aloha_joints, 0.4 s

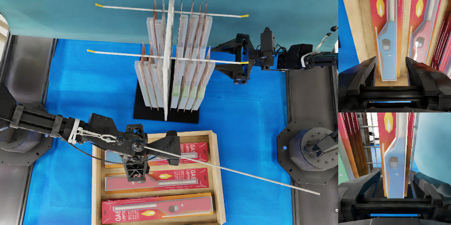R joints -65 18 47 113 77 -156, 255 -141 149, 2 100 -4, 100 -2 0, 50. L joints -8 13 14 0 63 -15, -55 74 104, 0 -2 -100, -99 -13 0, 49. Camera -141 -16 916, 27 1 -96, 6 -100 1
[-0.143, 0.219, 0.239, 0.003, 1.097, -0.266, 0.70, -1.143, 0.316, 0.812, 1.965, 1.347, -2.729, 0.71]

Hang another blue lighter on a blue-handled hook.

[-0.134, 0.233, 0.250, 0.002, 1.086, -0.258, 0.71, -1.143, 0.316, 0.812, 1.965, 1.347, -2.729, 0.72]
